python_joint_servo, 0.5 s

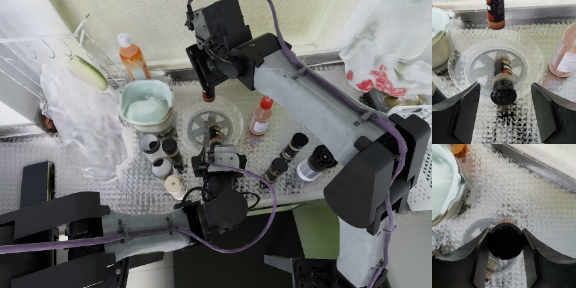R joints 35 125 116 -32 -1 -1, 477 24 166, 61 44 -66, 59 -81 1, 39. L joints -70 112 48 55 -74 -9, 286 -10 106, 100 7 -5, 7 -100 0, 65. Camera 65 -13 618, 42 1 -91, 3 -100 0
right.servo_j([0.609, 2.175, 2.019, -0.560, -0.014, -0.025])
right.gripper.move(0.039)
left.servo_j([-1.228, 1.962, 0.833, 0.968, -1.297, -0.152])
left.gripper.move(0.065)

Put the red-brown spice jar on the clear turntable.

right.servo_j([0.605, 2.179, 2.032, -0.545, -0.041, -0.033])
right.gripper.move(0.023)
left.servo_j([-1.218, 1.975, 0.849, 0.979, -1.303, -0.139])
